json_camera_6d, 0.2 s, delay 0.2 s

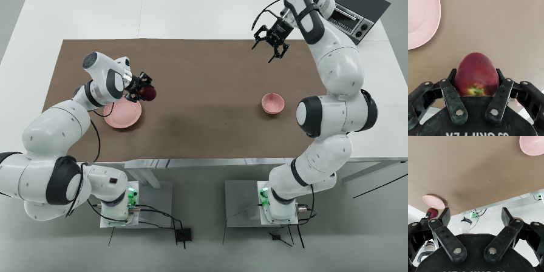R 247 -350 1049, -48 59 65, 75 66 -5, 87. L -269 -205 1144, 38 17 91, 60 -79 -10, 69. Camera 1156, 2 -39 -92
{"right": {"position": [0.247, -0.350, 1.049], "rotation": [0.455, -0.461, 0.762, 0.748, 0.662, -0.046], "gripper": 0.087}, "left": {"position": [-0.269, -0.205, 1.144], "rotation": [-0.705, -0.586, 0.400, 0.602, -0.792, -0.101], "gripper": 0.069}}

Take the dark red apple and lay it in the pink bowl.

{"right": {"position": [0.148, -0.334, 1.084], "rotation": [0.454, 0.061, 0.889, 0.335, 0.913, -0.234], "gripper": 0.087}, "left": {"position": [-0.143, -0.257, 1.137], "rotation": [-0.325, -0.816, 0.479, 0.552, -0.574, -0.605], "gripper": 0.029}}
